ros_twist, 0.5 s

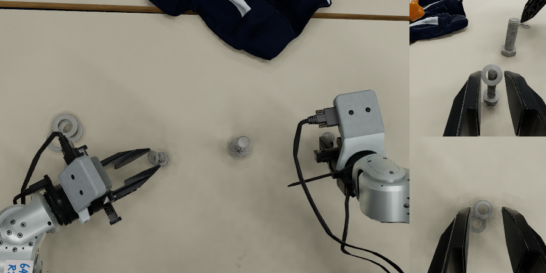R 319 -174 25, 48 7 -88, 13 -99 -1, 26. L 292 87 65, 45 -85 -27, -88 -47 1, 18. Camera 241 10 683, 13 0 -99, -3 -100 0

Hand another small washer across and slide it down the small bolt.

right_twist: {linear: {x: 0.000, y: -0.002, z: -0.004}, angular: {x: 0.00, y: 0.00, z: 0.00}}
right_gripper: {position: 0.025}
left_twist: {linear: {x: 0.003, y: -0.007, z: 0.000}, angular: {x: 0.00, y: 0.00, z: 0.00}}
left_gripper: {position: 0.000}
